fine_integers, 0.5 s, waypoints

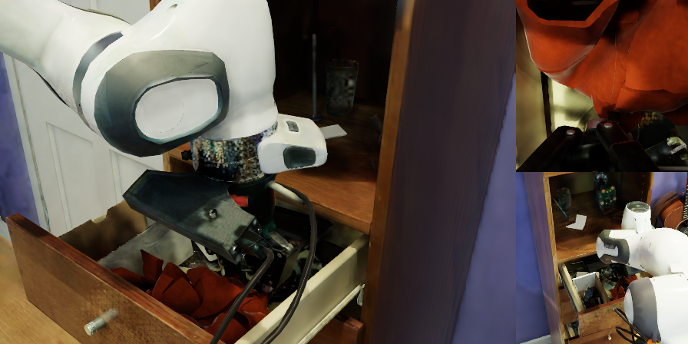R 514 -83 -85, 10 1 -100, -10 100 0, 43. Camera 183 -435 306, 63 64 -45, 71 -70 0
51373,-8284,-8498,-1504,30395,56,4339

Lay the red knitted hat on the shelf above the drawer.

51107,-7099,265,-1422,29185,209,273
